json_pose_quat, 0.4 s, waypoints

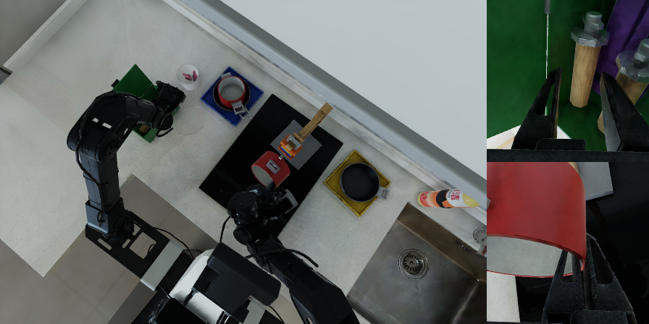R 332 6 147, 80 1 -60, -27 -89 -37, 5. L 310 496 60, 3 70 -72, 7 -71 -70, 30. Camera 235 47 900, 14 9 -99, 56 -83 0
{"right": {"position": [0.332, 0.006, 0.147], "rotation": [0.109, -0.870, 0.211, -0.433], "gripper": 0.005}, "left": {"position": [0.310, 0.496, 0.060], "rotation": [0.376, -0.926, -0.029, -0.027], "gripper": 0.030}}

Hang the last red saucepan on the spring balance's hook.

{"right": {"rotation": [0.108, -0.870, 0.210, -0.432], "gripper": 0.000}, "left": {"position": [0.309, 0.492, 0.072], "rotation": [0.377, -0.926, -0.028, -0.025], "gripper": 0.029}}
